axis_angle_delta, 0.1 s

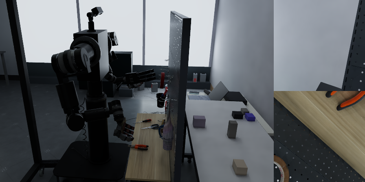R 329 -171 113, 13 -9 -99, 41 91 -3, 117, tips -37 85 166, 66 210 226, 64 237 202, 63 256 169. L 356 486 368, 79 1 -62, -62 -3 -79, 122, tips -34 -91 164, 69 -223 214, 65 -250 189, 61 -267 155. Camera 528 -1774 1075, -10 93 -34, 99 11 0

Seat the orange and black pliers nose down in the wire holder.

right position: -5.3 -1.5 -2.6; rotation: 0.44 0.65 -0.62 16.8; gripper: 11.7; thumb: 0.0 0.0 -0.1; middle: -0.1 0.0 0.0; ring: -0.1 0.0 0.0
left thumb: 0.0 0.0 0.0; index: 0.0 0.0 0.0; middle: 0.0 0.0 0.0; ring: 0.0 0.0 0.0
